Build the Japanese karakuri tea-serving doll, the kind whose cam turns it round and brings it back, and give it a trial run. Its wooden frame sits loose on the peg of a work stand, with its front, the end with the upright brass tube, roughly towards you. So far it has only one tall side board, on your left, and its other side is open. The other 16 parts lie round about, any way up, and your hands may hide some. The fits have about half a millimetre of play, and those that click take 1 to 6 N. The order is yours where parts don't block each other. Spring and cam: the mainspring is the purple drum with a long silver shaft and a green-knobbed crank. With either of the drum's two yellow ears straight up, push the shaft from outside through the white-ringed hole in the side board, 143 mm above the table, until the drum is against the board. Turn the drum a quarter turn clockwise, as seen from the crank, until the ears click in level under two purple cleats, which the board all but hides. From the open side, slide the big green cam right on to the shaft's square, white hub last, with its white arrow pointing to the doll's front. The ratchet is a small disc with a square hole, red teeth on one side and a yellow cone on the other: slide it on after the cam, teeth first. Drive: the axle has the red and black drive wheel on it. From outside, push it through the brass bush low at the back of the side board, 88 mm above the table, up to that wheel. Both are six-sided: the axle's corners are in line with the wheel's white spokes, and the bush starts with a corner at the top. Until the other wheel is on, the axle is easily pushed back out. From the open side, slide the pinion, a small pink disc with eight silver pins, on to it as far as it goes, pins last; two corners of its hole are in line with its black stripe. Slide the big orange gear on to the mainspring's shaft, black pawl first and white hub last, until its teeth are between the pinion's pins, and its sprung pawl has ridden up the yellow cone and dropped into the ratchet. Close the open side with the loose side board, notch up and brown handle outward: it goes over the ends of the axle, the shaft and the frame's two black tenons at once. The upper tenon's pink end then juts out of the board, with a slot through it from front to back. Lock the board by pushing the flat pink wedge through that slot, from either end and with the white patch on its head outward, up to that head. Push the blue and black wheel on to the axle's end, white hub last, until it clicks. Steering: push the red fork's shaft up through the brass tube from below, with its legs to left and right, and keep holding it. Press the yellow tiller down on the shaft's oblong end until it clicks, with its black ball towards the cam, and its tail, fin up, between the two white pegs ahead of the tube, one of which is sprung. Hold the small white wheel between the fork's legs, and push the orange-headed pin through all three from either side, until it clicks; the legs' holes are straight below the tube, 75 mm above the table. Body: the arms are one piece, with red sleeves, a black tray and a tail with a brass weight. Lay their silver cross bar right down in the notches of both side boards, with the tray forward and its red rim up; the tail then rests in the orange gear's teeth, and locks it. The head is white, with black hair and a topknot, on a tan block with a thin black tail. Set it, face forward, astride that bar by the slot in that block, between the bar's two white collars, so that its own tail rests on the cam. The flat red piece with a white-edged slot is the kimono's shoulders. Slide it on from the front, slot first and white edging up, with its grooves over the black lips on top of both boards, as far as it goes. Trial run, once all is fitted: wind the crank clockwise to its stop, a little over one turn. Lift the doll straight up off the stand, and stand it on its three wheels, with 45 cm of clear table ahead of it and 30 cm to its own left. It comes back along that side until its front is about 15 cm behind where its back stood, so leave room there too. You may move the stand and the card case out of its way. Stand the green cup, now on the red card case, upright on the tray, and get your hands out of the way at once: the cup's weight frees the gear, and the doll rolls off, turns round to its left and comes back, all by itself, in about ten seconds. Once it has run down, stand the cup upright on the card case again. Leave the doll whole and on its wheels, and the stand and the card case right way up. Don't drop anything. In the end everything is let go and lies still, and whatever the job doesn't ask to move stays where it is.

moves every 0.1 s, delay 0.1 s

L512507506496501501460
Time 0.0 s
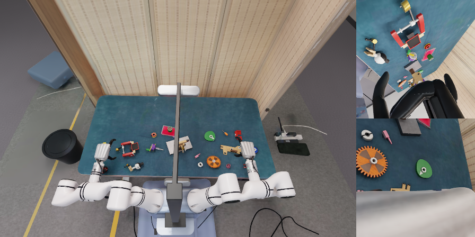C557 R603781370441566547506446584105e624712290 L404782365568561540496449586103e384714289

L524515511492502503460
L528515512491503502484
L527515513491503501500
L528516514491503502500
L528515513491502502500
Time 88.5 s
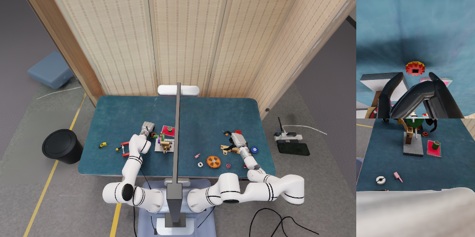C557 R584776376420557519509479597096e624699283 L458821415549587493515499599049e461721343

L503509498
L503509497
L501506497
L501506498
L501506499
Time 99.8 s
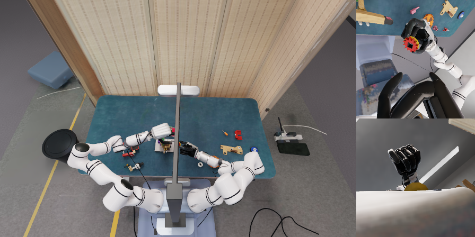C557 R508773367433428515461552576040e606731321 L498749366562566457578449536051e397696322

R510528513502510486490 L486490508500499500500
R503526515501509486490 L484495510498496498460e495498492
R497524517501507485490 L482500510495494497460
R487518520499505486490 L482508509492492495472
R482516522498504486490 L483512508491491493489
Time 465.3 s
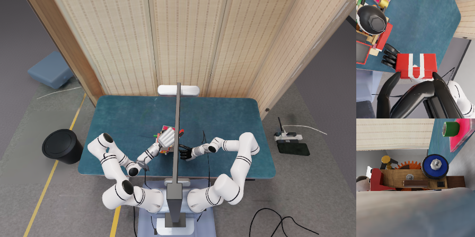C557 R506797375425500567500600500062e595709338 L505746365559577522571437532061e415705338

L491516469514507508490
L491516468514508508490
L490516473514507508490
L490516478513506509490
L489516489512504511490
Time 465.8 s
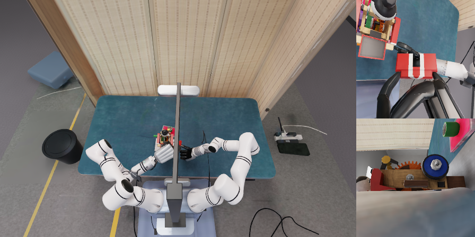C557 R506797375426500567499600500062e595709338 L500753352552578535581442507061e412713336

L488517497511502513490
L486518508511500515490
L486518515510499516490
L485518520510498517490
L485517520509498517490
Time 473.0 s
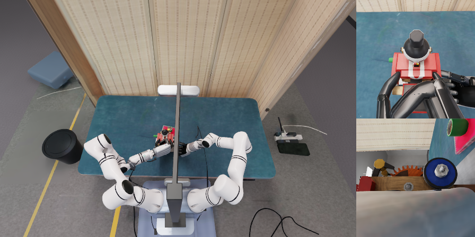C557 R498797382426500567499600500047e588713342 L485771375503572569600500496061e414702338

L499500508
L499500508
L499500506
L498500506
L498500509
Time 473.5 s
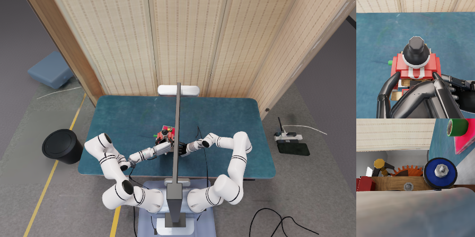C557 R498797382426500567499600500047e588713342 L485771378503573569600500496061e415701338

L500500500
L500500500500500500490
hold
hold
hold
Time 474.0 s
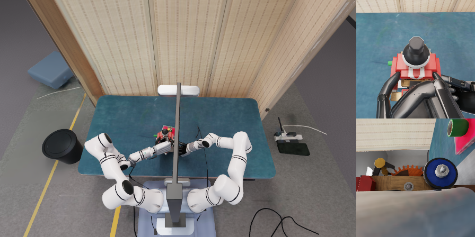C557 R498797382426499567499600500047e588713342 L486771378503573569600499496061e415701338

hold
L499500499
L498500498
L498500498501499500490
L498500497
L498499499499499500490
L498499500498499500490
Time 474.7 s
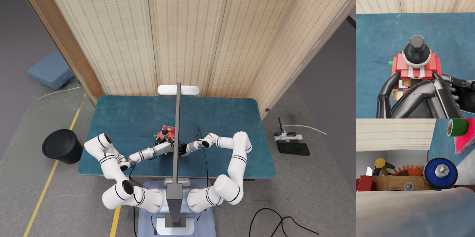C557 R498797382426499567499600500047e588713342 L485771378503572569600500496061e415701338

L498499502
L498499503498500500490
L499500504501500500490
L499500505505500501490
L499500504505499500490
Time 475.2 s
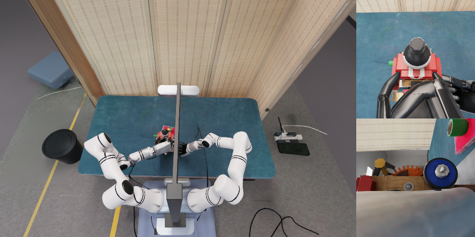C557 R497797382426499567499600500047e588713342 L485771378502573569600500496061e415700338

L498500505504499499490
L498500506500499499490
L500500500500500500490
L500500500500500500490
hold
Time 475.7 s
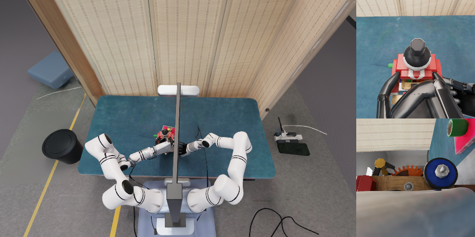C557 R498797382426499567499600500047e588713342 L485771379503570571600500496061e415702338

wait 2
L499499499
L499499498499500500490
L498499498
L498499498498499500490
L498499500497499500490
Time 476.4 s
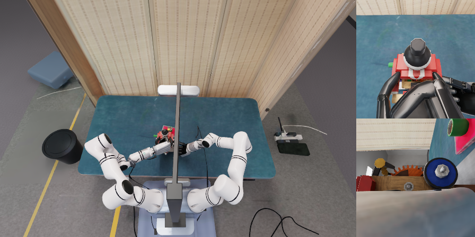C557 R497797382426499567499600500047e588713342 L485770378503571570600499496061e415702338

L500500500500500500490
L500500500500500500490
hold
hold
hold
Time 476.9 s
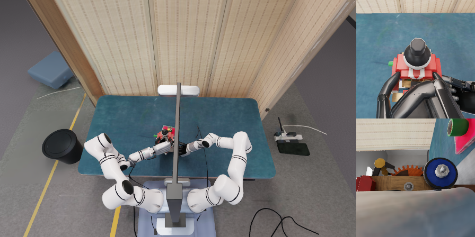C557 R497797382426499567499600500047e588713342 L485770378503572569600499496061e415701338

hold
L499500501
L499500503
L499500504
L499500505
L499500505
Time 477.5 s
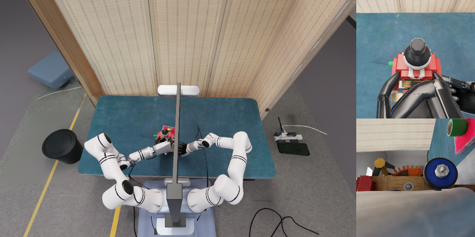C557 R497797382426500567499600500047e588713342 L485770379504573569600499496061e415701338

L499500505
L499500505
L499500505
L498500505
L498500505
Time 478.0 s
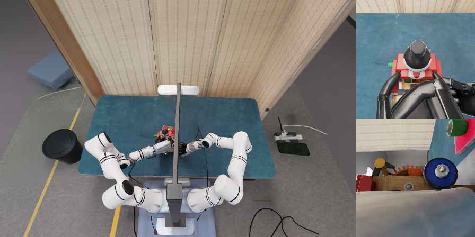C557 R497797382426500567499600500047e588713342 L485770380504573569600499496061e415700339

L498500505
L498500504
L498500504
L498499503
L499499503
L499500503
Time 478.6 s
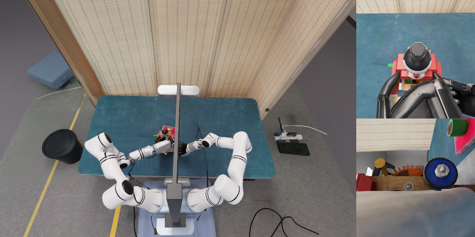C557 R497797382426500567499600500047e588713342 L485770380504573568600499495061e415700339

L499500503
L498499503
L499499502
L499500500
L499500499501499500516
L499499498501499500516
L500499499500499500519
L500500499500499500511
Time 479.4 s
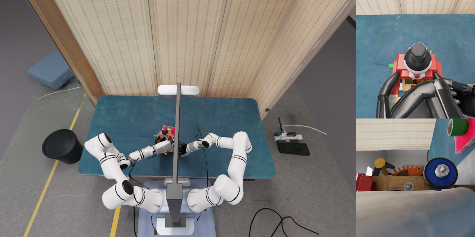C557 R497797382426499567499600500047e588713342 L485770380502572569600500497069e415701339

L501500499500500500506
hold
hold
hold
L501496495
L500492491
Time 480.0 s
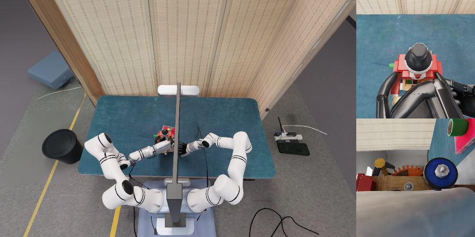C557 R497797382426499567499600500047e588713342 L485770379502572569600500497071e415700338

L499488488
L498487486499499499500
L496487486496498495460
L494488486494498493460
L492492490493497491484
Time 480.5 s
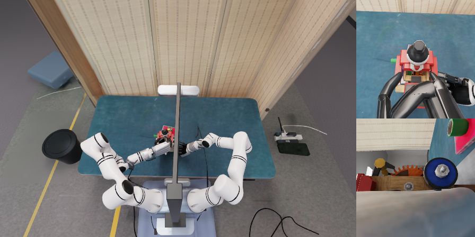C557 R497797382426499567499600500047e588713342 L484763373506575566600494499034e412697336

L492495492491497488500
L490497494490496487500
L489498496490496487500
L489499496490496486500
L490499496490496486500
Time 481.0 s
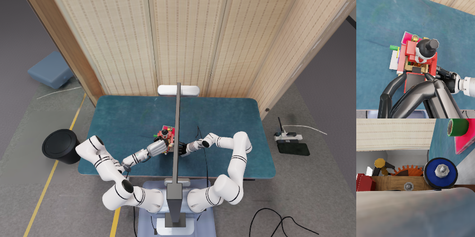C557 R497797382426499567499600500047e588713342 L480761369522583551595470509034e407699333

L490500496490496486500
L490500496490495486500
L490500495490495487500
L490500495489496486500
L490502498489497486500
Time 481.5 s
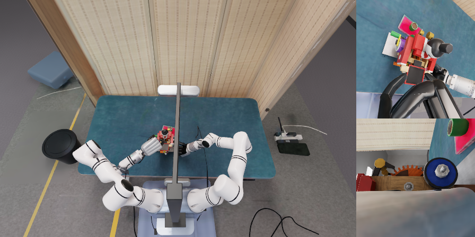C557 R497797382426499567499600500047e588713342 L475761367541584536583449524034e403704329

L489503500490496486500
L488505503490496486500
L488508507489497486500
L488510511490498487500
L487512512490498487500
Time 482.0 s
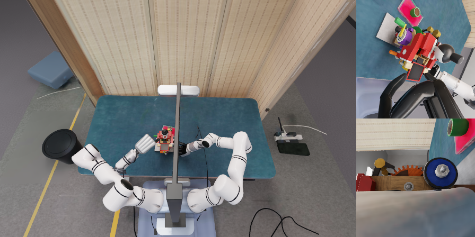C557 R497797382426499567499600500047e588713342 L470763369559577523567437539034e401708327

L487512513489498487500
L487512513489497487500
L487512514490497486500
L487513513490498486500
L488514513490498487500
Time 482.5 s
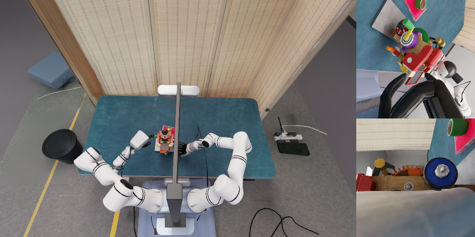C557 R497797382426499567499600500047e588713342 L463770376579560508546432557034e401716325

L489515514489497487500
L491518515489496488500
L493520515489496488500
L496523515489495488500
L497525517489494488500
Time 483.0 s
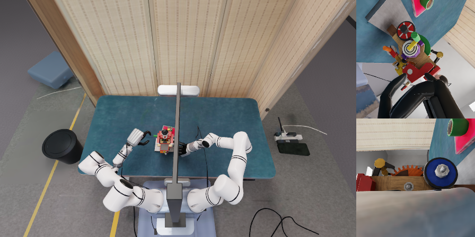C557 R497797382426499567499600500047e588713342 L458778384591540503525437574034e403725324

L499524515489495489500
L500520513491495492500
L500516510492496493500
L500510505496498496500
L500509505497498497500
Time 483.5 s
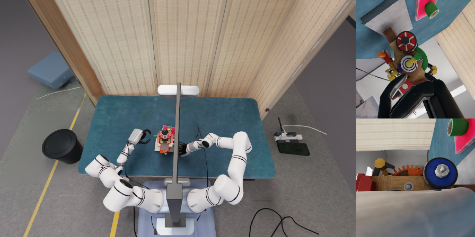C557 R497797382426499567499600500047e588713342 L458787390596527505511446584034e406733323

L500508505496498496500
L500509505496498497500
L500507504497499497500
L500507504497499497500
L500507504497498497500
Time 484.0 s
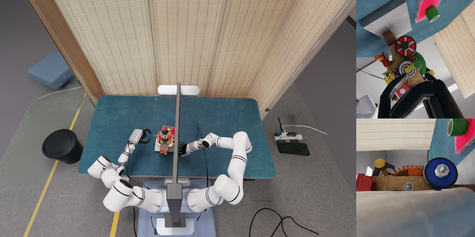C557 R497797382426499567499600500047e588713342 L458791393598521506505451587034e408736323

L500507504497498497500
L500505503498499498500
L499503501
hold
hold
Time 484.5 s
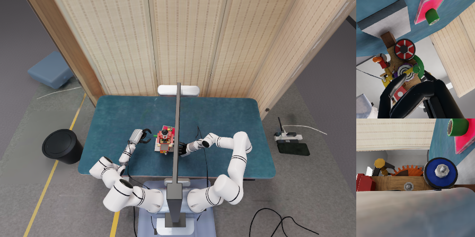C557 R497797382426499567499600500047e588713342 L458792394598518507502454589034e409737323

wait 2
L507501500
L513502500
L515501500
L512501501
L510501501
